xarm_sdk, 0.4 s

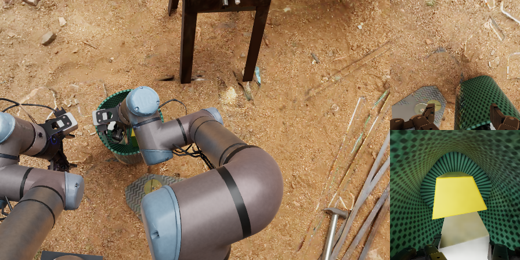R 477 204 174, 7 33 -94, -97 22 1, 60. L 350 299 282, 9 -29 -95, 97 23 2, 79. Camera 152 16 1307, 28 -5 -96, 9 -99 8
right.set_servo_cartesian([477.0, 203.6, 174.1, 179.3, 19.8, -103.2])
right.set_gripper_position(578)
left.set_servo_cartesian([349.9, 299.2, 282.4, 178.8, 17.8, 102.9])
left.set_gripper_position(763)

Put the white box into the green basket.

right.set_servo_cartesian([476.1, 202.8, 192.1, 179.4, 19.8, -103.2])
right.set_gripper_position(784)
left.set_servo_cartesian([349.9, 299.2, 282.4, 178.8, 17.7, 102.9])
left.set_gripper_position(761)
